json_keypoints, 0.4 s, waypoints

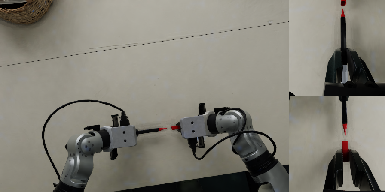R 301 -63 32, -2 70 -71, 100 1 -2, 10. L 299 62 31, 1 -70 -71, -100 -2 1, 9. Camera 355 29 853, 5 -1 -100, -12 -99 0
{"right": {"points": [303.1, -147.1, 116.8, 285.6, -62.7, 31.9, 315.7, -62.3, 31.4]}, "left": {"points": [298.4, 146.9, 116.7, 284.9, 62.1, 31.6, 314.0, 62.8, 31.3]}}

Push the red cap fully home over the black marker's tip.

{"right": {"points": [303.8, -125.3, 117.7, 291.8, -41.1, 32.4, 311.8, -40.9, 32.2]}, "left": {"points": [298.1, 146.9, 116.7, 288.4, 62.2, 31.6, 308.4, 62.6, 31.3]}}
